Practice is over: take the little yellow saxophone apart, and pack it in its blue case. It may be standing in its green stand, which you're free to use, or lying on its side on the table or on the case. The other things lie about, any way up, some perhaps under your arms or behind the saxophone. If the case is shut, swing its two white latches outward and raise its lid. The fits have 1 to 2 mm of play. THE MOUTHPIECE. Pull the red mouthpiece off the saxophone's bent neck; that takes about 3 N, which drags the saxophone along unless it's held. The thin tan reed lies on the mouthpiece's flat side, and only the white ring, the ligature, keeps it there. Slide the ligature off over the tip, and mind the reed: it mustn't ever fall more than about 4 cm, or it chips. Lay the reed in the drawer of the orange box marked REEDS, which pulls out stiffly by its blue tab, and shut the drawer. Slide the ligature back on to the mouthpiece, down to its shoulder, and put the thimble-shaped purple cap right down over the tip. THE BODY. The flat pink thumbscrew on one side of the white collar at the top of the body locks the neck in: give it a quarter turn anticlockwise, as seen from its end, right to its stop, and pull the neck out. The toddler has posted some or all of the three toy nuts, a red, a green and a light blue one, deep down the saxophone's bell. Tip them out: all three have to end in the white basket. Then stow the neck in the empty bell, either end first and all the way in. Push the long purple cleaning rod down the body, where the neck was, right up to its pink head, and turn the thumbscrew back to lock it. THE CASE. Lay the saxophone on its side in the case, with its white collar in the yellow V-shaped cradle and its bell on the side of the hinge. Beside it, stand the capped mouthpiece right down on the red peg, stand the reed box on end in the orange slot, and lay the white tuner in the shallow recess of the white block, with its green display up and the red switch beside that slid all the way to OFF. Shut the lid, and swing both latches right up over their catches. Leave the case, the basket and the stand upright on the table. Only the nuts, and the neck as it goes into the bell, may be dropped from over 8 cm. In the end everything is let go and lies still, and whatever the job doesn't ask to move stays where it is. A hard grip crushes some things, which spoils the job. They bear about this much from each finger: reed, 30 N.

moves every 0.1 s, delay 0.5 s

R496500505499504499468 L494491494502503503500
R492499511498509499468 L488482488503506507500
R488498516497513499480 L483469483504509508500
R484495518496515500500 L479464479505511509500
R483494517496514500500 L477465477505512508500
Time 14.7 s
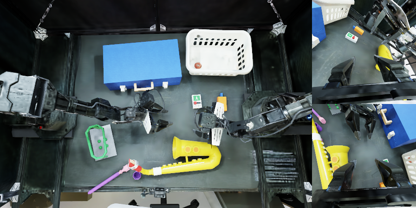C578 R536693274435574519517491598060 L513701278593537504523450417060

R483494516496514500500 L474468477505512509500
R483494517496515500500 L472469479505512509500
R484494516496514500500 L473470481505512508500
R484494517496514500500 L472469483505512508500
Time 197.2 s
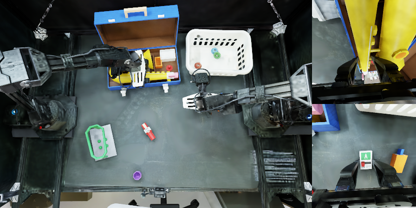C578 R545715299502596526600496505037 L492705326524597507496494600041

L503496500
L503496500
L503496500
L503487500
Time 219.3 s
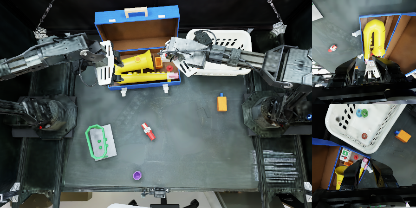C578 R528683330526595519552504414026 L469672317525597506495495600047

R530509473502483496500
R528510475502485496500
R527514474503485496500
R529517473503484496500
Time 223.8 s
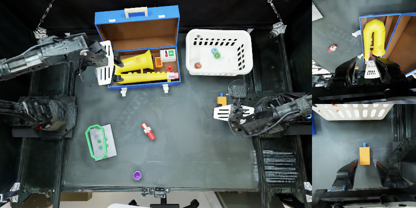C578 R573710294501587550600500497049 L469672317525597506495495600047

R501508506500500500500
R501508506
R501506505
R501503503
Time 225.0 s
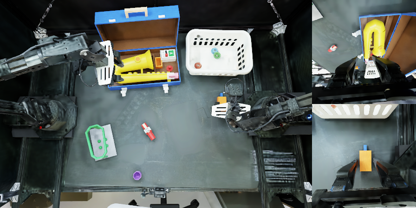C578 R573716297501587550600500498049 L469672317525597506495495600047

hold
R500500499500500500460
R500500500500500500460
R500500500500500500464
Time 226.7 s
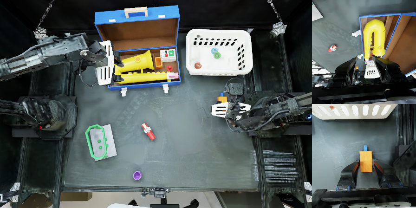C578 R573716298502587550600500497035 L469672317525597506496495600043

R467478502520492506490 L516482502492517490500
R464479503521492505490 L515482501492517491500
R459478503522492506490 L515482502492518490500
R457477503522492506490 L515482502493518490500
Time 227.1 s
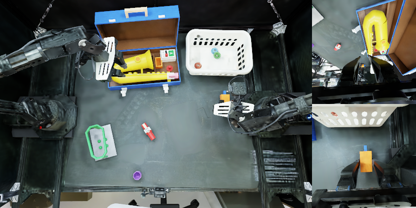C578 R574710298503584554600499497035 L472669317531595498511498599025

R455477502521492506490 L514484501493517491500
R454477503520493506490 L514484500493517491500
R466482501514495505490 L510488500495512493500
R466482501514495505490 L509489500495511493500
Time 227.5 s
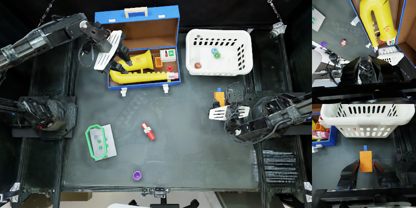C578 R564702300492567574600505506035 L477663317540589479537506593025

R462481502515495505490 L509488500495513492500
R466483502513496504490 L508489500495511493500
R465481503513496505490 L508489500495512493500
R462479504515496506490 L509489499495513492500
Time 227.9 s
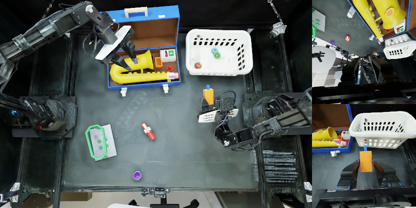C578 R551696302483546587599508515035 L481659317543582463557508582025

R465481504514496505490 L508490499495512493500
R463480504514496505490 L507491499495512493500
R460479504515496506490 L507491498495513493500
R463479504514496506490 L506491498496512493500
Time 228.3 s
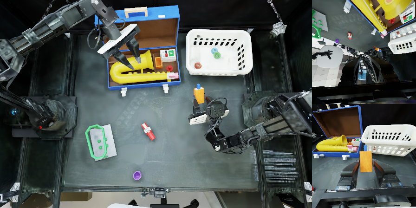C578 R541691303476530592597508522035 L484656316542577452569508572025

R463479505514496505490 L506493496496511493500
R460478505515496505490 L506495494496511493500
R462478505514496505490 L505496494496510493500
R462477505514496505490 L503496496497506495500
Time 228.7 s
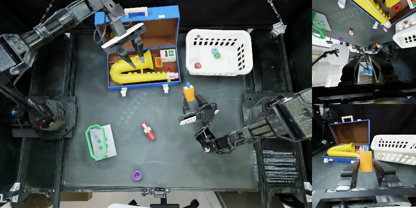C578 R529686304470513595595507529035 L486654316540570441580506560025

R461476505514496506490 L502495497499503497500
R463476505513496506490 L501493498
R474481504509498505490 L502494498
R478482503507498504490 L501494498
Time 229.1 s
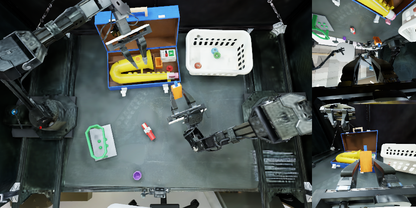C578 R518682305466497594594506534035 L488654315536565433586503550025

R480482501507498504490 L501495497
R480482502507498504490 L501495497
R483484503506499504490 L501495498
R486485503504499504490 L500497498
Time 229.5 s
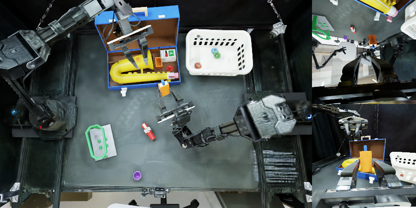C578 R505677306461479590591503540035 L488654314535563430589502546025

R488485503503499504490 L500497499
R490485503503500504490
R490486503503500504490 L499498500
R490486503503500504490
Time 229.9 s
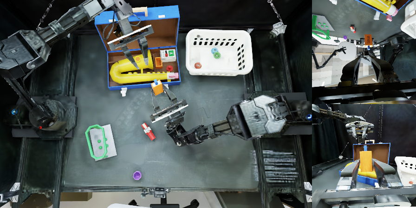C578 R498674307459471586590501543035 L489654314535562430589502546025

R491486503503500503490
R495486502502500503490
R497488502501500503490
R498488502500500503490
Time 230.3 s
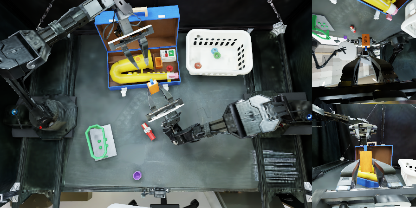C578 R495673307458467585590500545035 L489653314535562430589501545025

R498488502500501503490
R499488502500501503490
R498489502500501503490
R499490502
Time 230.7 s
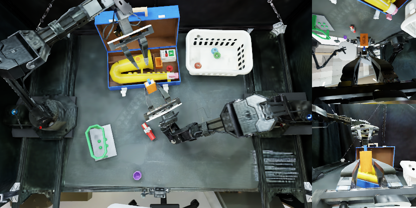C578 R493672307457464583589499545035 L489653314535562430589501545025

R499491501
R500493501
R500494500
R500497499
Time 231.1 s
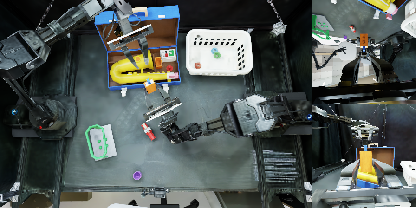C578 R492672307458464583589499545035 L489653314535562430589501545025

hold
hold
hold
L503506492498500498500
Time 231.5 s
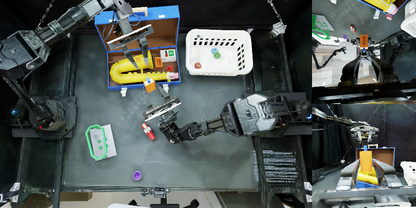C578 R492670308459463583590501545035 L489653314535562430589501545025

L506511487497500497500
L507512484496500497500
L506510486497500498500
L505508489
L504507491
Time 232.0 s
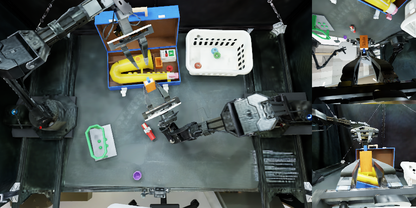C578 R492670308459463583590501545035 L489653314535562430589500545025

L504506491
L504505492
L504506492
L503506492
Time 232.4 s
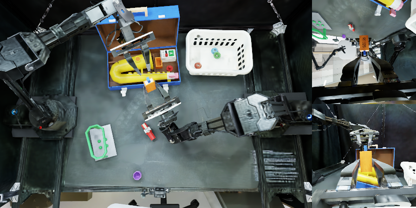C578 R492670308459463583590501544035 L491656309537558428589499545025

L503505493
L502503495
L501501497
L500501498
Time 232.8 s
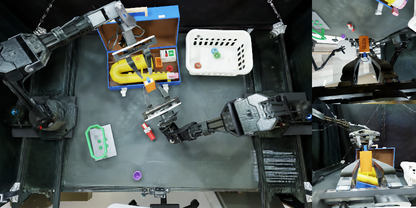C578 R492670308459463583590501544035 L492658307538558428589499545025

hold
hold
hold
hold
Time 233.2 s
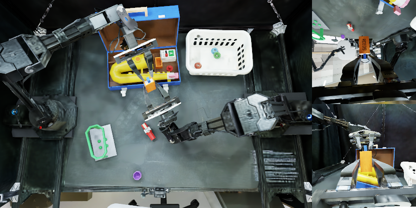C578 R492670308459463583590501544035 L493659305538558428589499545025

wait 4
L500501500500500500475
L500501500500500500475
L500500501500500500488
L500501501500500500493
L500501500500500500493
L500500500500500500493
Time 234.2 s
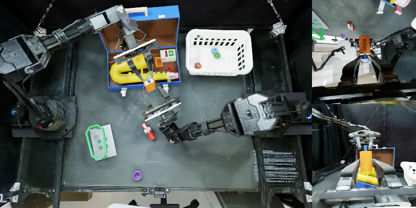C578 R492670308459463583590501544035 L493660305537558428589499545019

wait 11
R500501500 L500498501
L500498501
R500503500 L500495501
R500503500 L500493501
R500504501 L500489501
R500505501 L500486502
R500505501 L499479503
R500506501 L498474504
R500506501 L498472504
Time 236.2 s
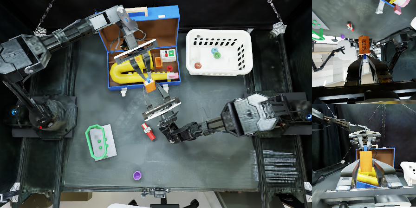C578 R492669307459463583590501544035 L493660305538558428589498545008

R500506501 L498473504
R500505501 L498477503
R500502501 L498479503
R500501501 L498483503
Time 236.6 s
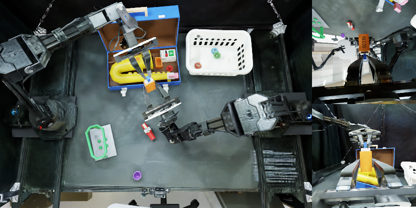C578 R492669307459463583589502545035 L493656305537558427589499545008

R500499500 L498484503
R500498500 L498484503
R500497500 L498485502
R500498500 L498490502
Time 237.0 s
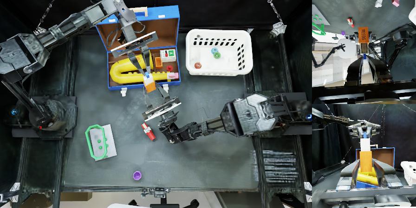C578 R492670307459463583589502545035 L492650306537558427589499545008

R500498500 L498495502
R500498500 L498496502
R500497500 L499495502
R500498500 L499495502
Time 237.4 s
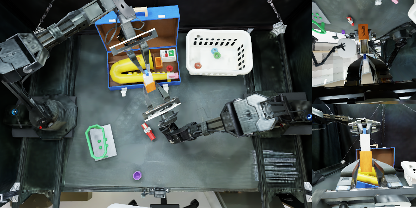C578 R492670307459463583589502545035 L492647307537558427589499545008

R500498500 L499496502
R501497500 L499496502
R500498500 L499496502
L499497501
L499498501
L499498501
L500499502
L500499502
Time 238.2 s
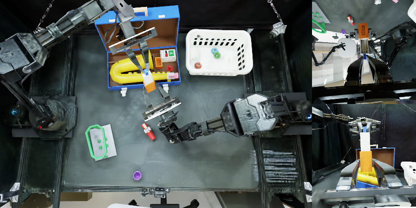C578 R492670307459463583589501545035 L492646307537558427589499545008

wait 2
R501500500500500500516
R501501500500500500516
R500500500500500500514
hold
L502501498
L502500498
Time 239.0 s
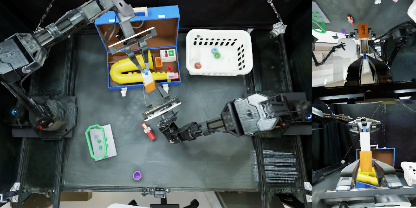C578 R492669307459463583589501545036 L492645307537558427589499545008

L501500497
L501501498
L501501498
R504503493 L501501498
